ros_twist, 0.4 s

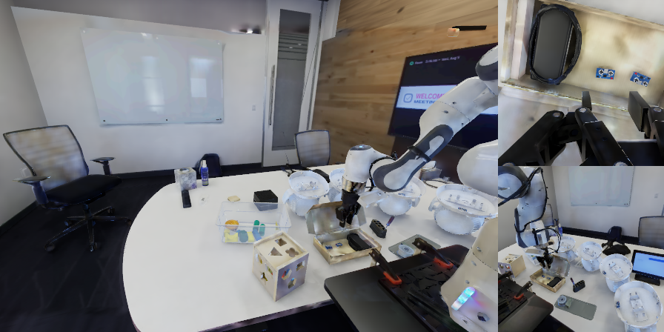R 428 -5 127, 0 -4 -100, -19 98 -4, 41. Camera -150 634 655, 89 -29 -35, -29 -96 3

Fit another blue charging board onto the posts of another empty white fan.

twist: {linear: {x: 0.000, y: 0.001, z: -0.061}, angular: {x: 0.01, y: 0.03, z: -0.10}}
gripper: {position: 0.041}
